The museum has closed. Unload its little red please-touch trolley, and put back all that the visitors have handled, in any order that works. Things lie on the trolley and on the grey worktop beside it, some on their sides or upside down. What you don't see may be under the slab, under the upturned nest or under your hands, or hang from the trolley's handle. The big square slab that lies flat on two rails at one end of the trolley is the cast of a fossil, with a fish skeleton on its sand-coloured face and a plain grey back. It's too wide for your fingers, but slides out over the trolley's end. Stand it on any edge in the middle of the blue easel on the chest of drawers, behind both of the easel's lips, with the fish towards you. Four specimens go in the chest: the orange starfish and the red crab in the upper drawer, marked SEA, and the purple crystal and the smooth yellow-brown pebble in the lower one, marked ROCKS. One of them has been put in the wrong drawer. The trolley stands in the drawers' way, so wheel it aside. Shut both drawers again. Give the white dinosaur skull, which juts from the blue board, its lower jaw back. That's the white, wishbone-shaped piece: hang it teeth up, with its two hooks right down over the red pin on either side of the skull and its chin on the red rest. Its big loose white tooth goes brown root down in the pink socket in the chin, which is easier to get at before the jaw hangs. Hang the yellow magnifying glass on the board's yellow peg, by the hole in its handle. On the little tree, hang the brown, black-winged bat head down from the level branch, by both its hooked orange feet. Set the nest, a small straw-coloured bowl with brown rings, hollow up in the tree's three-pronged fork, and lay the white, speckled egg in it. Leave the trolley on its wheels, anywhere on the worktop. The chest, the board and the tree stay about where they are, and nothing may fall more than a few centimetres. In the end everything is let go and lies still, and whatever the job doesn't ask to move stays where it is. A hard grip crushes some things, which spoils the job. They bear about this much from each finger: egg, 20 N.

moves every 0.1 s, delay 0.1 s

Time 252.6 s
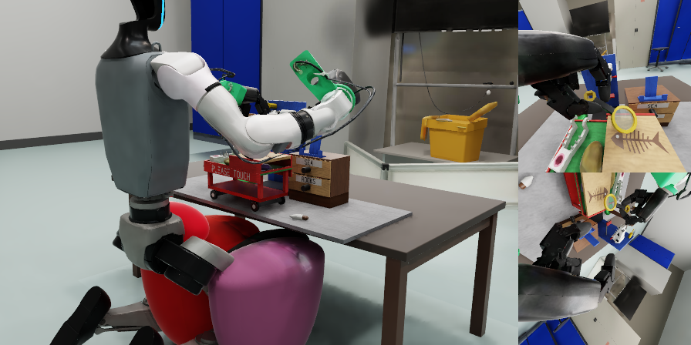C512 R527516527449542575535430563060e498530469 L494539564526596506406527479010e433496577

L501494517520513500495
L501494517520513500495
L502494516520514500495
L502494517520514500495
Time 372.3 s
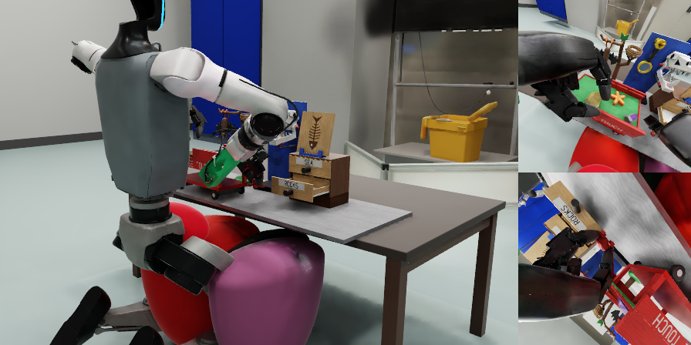C512 R496572553558578525455506589027e504523492 L452546576540585467419516444020e390492569

R500519504
R499517500
R498515499
R496514498
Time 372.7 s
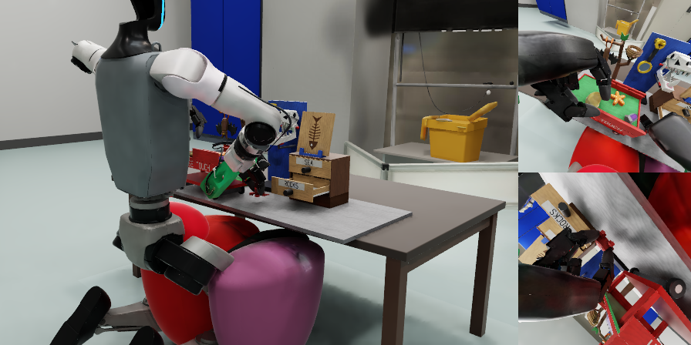C512 R498578555561575524457506590027e500527494 L452546576540585467419516444020e390492569

R496510498
R495509498
R495510498
R495512498
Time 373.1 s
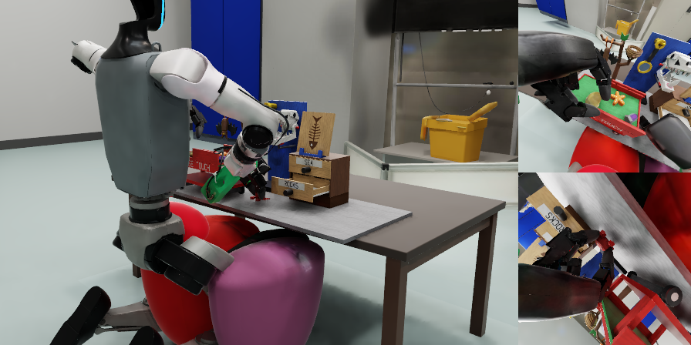C512 R498580554561575524457506590027e499529494 L452546576540585467419516444020e390492569

R495510498
R496507498
R495505498
R494504498
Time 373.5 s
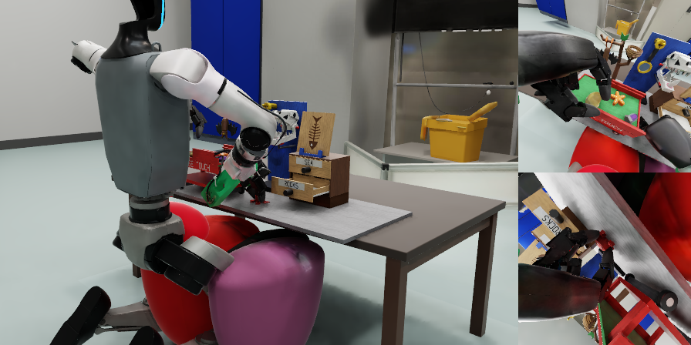C512 R498582554561575524457506590027e498530494 L452546576540585467419516444020e390492569

R494504499
R494504499
R496503498
R497502499
